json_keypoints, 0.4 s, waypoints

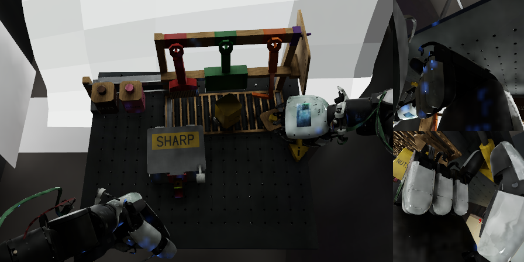R 511 -252 12, -48 12 -87, -23 -97 -1, 12, tips 52 97 72, 53 61 76, 28 80 14, 41 79 -2, 54 79 -14. L 275 58 85, -8 -94 -34, 60 22 -77, 40, tips 39 -107 75, 39 -41 77, 23 -73 15, 37 -72 0, 53 -72 -12. Camera 147 -12 851, 43 0 -90, -4 -100 -2
{"right": {"points": [568.4, -266.0, 116.6, 515.0, -236.2, 12.2, 507.7, -267.0, 11.9], "thumb": [51.9, 97.4, 71.8], "index": [52.8, 60.9, 75.6], "middle": [27.5, 79.9, 14.2], "ring": [40.7, 78.9, -1.7], "little": [54.2, 78.8, -14.0]}, "left": {"points": [284.5, 170.8, 125.4, 292.5, 64.8, 62.2, 256.9, 51.5, 108.0], "thumb": [38.6, -107.0, 75.0], "index": [38.6, -41.2, 77.5], "middle": [23.3, -72.7, 15.0], "ring": [37.5, -72.4, 0.4], "little": [52.5, -72.2, -12.1]}}

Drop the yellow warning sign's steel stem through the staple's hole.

{"right": {"points": [568.1, -266.1, 116.8, 513.6, -241.8, 12.1, 509.1, -261.3, 11.9], "thumb": [52.0, 96.4, 71.5], "index": [52.7, 61.8, 75.3], "middle": [27.6, 79.9, 14.2]}, "left": {"points": [284.0, 172.5, 124.3, 294.2, 67.8, 58.0, 255.3, 52.5, 108.3], "thumb": [38.7, -106.2, 74.9], "index": [38.7, -41.9, 77.3], "little": [52.6, -72.2, -12.1]}}
